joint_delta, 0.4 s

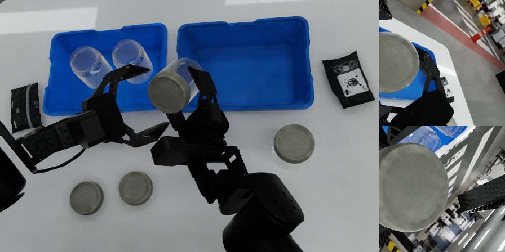R joints 10 -26 31 -108 25 10 -9, 461 -49 188, 89 43 -15, 41 -63 66, 84. L joints -17 48 -52 -123 1 22 -13, 407 -39 237, 50 -76 -41, -82 -27 -51, 100. Camera 148 -190 841, 30 17 -94, 3 -99 -16

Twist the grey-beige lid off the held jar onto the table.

R496482500479502521541458 L456510477516457471438499
